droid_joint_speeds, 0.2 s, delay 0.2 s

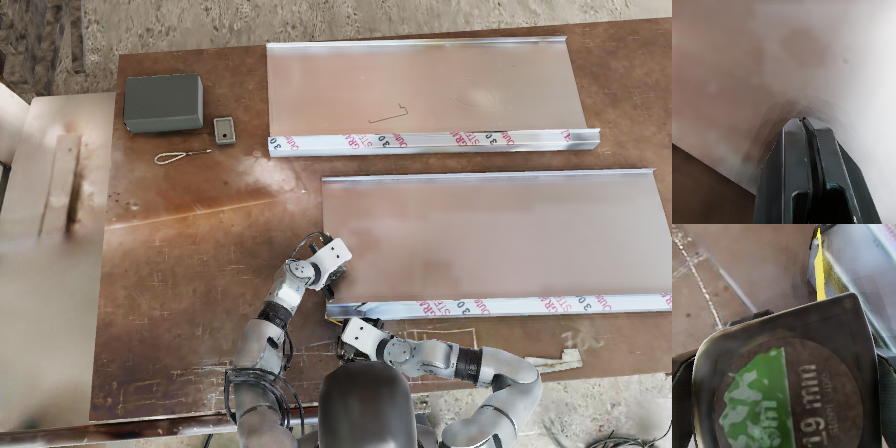R joints -51 -46 64 -25 60 39 -14, 222 9 33, 34 60 -72, 87 -50 -1, 72. L joints -69 25 -51 48 -29 27 -39, 381 19 13, 30 -60 -74, -87 -49 4, 0. Camera 36 50 1126, 38 -2 -93, -4 -100 0

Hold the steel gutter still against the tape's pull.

[-0.03, -0.06, 0.02, 0.03, -0.06, -0.05, 0.16, 0.62, 0.00, 0.00, 0.01, 0.02, -0.01, -0.01, -0.04, 1.00]
